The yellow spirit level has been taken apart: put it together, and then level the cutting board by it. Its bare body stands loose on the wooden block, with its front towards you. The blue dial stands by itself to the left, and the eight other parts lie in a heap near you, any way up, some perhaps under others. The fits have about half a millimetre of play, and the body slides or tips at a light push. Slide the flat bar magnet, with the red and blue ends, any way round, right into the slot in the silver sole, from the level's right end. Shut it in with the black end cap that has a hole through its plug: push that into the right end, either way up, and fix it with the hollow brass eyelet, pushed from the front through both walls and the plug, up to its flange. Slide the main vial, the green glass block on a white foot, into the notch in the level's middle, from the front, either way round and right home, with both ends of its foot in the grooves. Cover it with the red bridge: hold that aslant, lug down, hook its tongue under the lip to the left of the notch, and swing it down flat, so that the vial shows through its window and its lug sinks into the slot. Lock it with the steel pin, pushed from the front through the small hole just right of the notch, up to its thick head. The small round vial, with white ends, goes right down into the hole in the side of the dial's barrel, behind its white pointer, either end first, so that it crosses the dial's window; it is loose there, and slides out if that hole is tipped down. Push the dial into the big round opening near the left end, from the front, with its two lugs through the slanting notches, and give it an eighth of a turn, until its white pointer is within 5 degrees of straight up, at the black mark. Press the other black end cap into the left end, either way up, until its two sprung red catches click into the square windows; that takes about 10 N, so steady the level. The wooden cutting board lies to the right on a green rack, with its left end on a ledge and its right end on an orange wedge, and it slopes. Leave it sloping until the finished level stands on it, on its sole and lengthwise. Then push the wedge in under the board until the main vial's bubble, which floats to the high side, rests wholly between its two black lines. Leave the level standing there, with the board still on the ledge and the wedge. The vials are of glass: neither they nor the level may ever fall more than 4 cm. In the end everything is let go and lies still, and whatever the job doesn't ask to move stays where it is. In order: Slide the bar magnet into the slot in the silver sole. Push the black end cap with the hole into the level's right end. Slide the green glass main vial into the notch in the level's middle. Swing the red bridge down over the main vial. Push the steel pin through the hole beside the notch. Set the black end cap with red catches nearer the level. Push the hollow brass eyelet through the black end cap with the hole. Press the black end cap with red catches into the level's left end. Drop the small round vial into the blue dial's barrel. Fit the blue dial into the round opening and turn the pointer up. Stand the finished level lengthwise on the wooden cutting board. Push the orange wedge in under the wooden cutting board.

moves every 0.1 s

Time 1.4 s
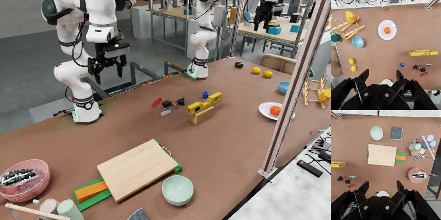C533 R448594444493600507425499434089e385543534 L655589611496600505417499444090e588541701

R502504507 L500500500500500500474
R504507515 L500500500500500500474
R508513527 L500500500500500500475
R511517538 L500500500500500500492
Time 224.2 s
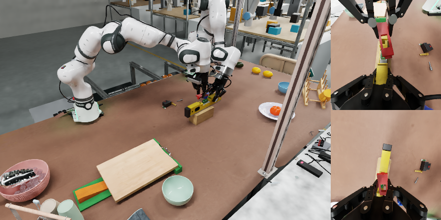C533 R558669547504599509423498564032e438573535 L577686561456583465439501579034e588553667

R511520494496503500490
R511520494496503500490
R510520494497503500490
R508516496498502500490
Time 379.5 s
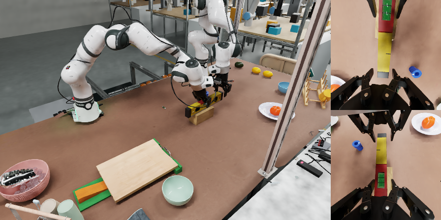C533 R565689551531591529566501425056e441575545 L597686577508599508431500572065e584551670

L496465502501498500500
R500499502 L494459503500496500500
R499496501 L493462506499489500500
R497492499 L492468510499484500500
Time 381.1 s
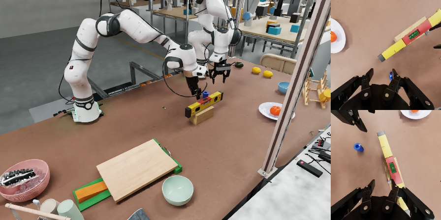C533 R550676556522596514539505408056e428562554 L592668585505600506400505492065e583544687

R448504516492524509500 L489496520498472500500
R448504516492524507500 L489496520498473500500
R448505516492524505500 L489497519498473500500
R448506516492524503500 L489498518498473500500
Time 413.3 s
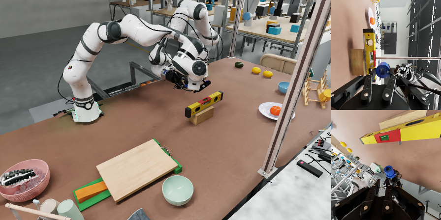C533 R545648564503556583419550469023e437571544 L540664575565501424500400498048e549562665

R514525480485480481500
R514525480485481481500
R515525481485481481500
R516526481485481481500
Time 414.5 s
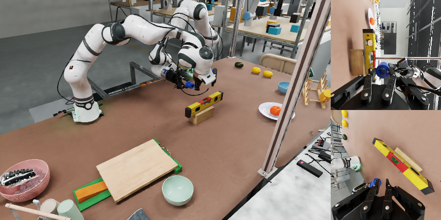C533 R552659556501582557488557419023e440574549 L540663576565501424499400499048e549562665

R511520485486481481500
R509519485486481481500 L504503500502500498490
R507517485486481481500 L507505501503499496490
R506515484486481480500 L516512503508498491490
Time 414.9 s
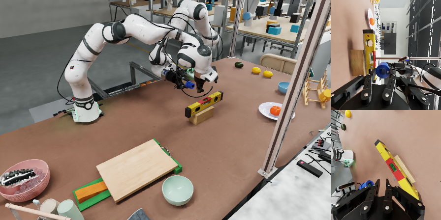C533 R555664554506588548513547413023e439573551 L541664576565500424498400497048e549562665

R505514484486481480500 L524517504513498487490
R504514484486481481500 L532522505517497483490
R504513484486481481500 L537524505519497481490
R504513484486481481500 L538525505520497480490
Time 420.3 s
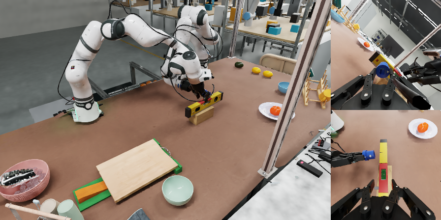C533 R561677548531591528566501425059e435569555 L570684582572501431451430448048e550570655

R506517504 L504503495
R509521505 L506504494
R511521504500501498500 L506505494
R510518503 L506505494
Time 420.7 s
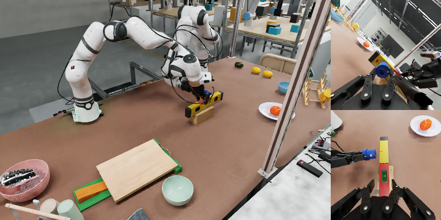C533 R562683551531591529565502424059e437572556 L571684581572500431451430448048e551570655

R509515501 L505506495
R508511500 L504506495
R508508500 L504506495
R508507500 L503507495
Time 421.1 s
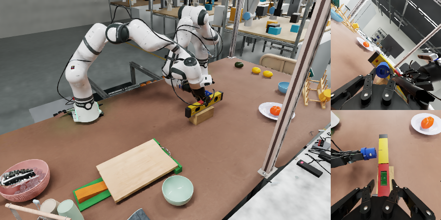C533 R563687552531591528565501424059e439574556 L572684580572501430451430448048e551570655

R507505499 L503507496
R506506499 L502507496
R506506499 L502507496
R505505498 L502507496
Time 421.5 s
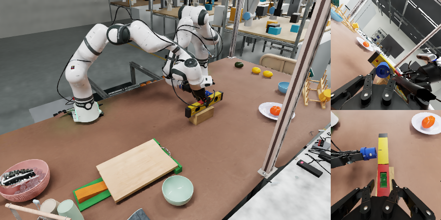C533 R564689552531591529565501424059e440576556 L573684580572501430451430448048e551570654

R505503498 L501507497
R504501497 L501507497
R504500497 L501507497
R503499497 L501507497
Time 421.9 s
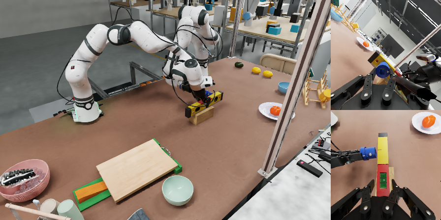C533 R565689552532591528565501424059e441576556 L573684579572501430451430448048e552570654

R503499497 L501507497
R502500498 L500507498
R502500499 L499506498
L499505499
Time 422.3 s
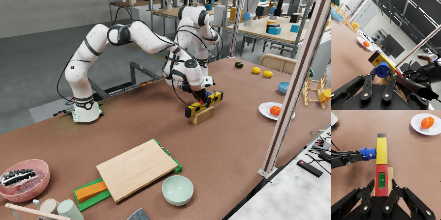C533 R565689552533590528565500424059e441576556 L574686579572501431451430448048e552571654

L499503500
hold
hold
L500497500
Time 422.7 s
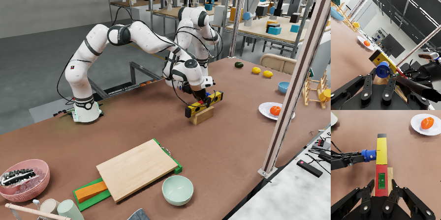C533 R565689552533590528565500424059e441576556 L573687579572501431451430448048e551572653

L500496500
L500496500
L500497501
L500497501
L500498501
L499498501
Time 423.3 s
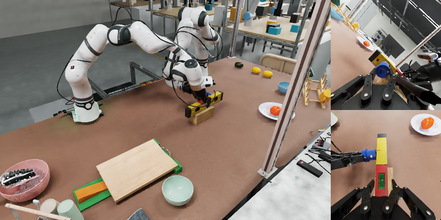C533 R565689552533590528565500424059e441576556 L574686579572501431451430448048e551572653

hold
hold
R499500500499500500460
R499500500499500500460
R499500500500500500460
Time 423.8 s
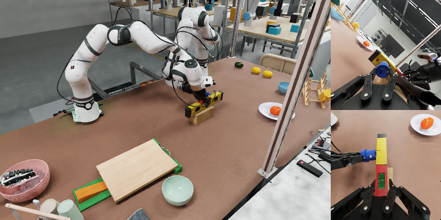C533 R566689552533590528565500424038e441576556 L573686579572501431451430448048e551572653

R499500500500499500460
R499500500500500500467
R499500500500500500467
R499500500500500500467
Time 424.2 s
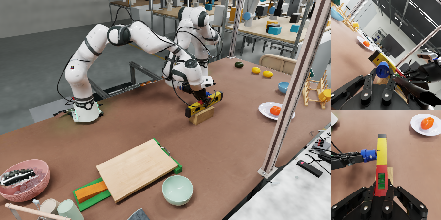C533 R566689552533590528565500424033e441576556 L573686579572501431451430448048e551572653

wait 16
L501501499
L502501499
L503502497
L505502496
L506502495
L506502493500501501490
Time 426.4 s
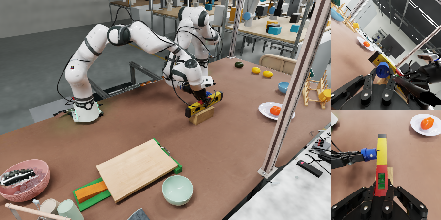C533 R566689552533590528565500424033e441576556 L574686579573500431451430448048e552572653

L504502493
L502502493
L500502493
L499502493
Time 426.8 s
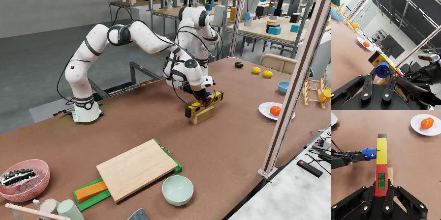C533 R566689552533590528565500424033e441576556 L575686578573500431451430448048e552572653

L498503492
L498503492
L498503492
L498503493
L498503493
L499503494
L500503495
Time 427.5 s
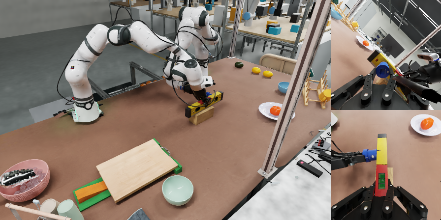C533 R566689552533590528565500424033e441576556 L574686577572501430451429449048e552572653

L500502496
L500502498
L499501498
L499501498
L499501498
L499501498
L499501498
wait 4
L500501499500502499490
L501501499500504499490
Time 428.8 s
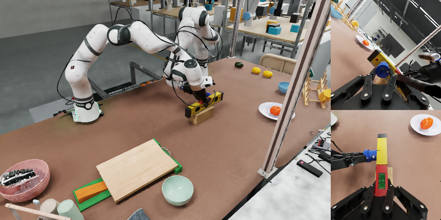C533 R565689551533590528565500424033e441576556 L574686576572501430451429449048e552572653

L502501499500506499490
L504501500500507499490
R500500503 L505501501500508500490
R500500504 L506501501499507501490
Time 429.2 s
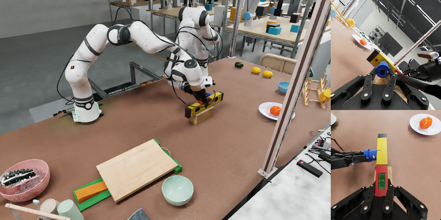C533 R565689550533590528565500424033e441576556 L575686575568500426447431451048e552572652

R500500505 L507500500499507502490
R500500505 L509500499499505503490
R500500505 L511499497499503503490
R500500505 L511499495499502504490
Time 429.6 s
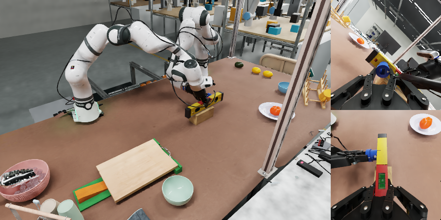C533 R565689550533590528565500424033e441576556 L576687574564499423444432454048e553571652

R500500505 L509499498499501504490
R500500504 L505499502499500504490
R500500504 L503499504499500504490
R500500503 L501499505499500504490
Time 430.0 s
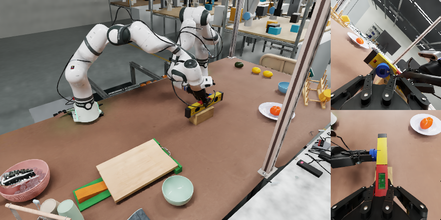C533 R565689551533590528565500424033e441576556 L578687572564499423444432454048e554571652

R500500502 L501499505499500504490
R500500502 L501499505499500504490
R500500502 L501499505499500504490
R500500502 L501499505499500503490
R500500502 L501499505
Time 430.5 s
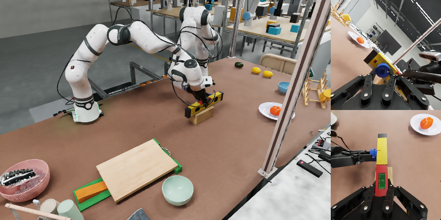C533 R565689551533590528565500424033e441576556 L578687572564500423445430454048e554571652

R500500502 L500499506
L500499505
L500499504
L501499502
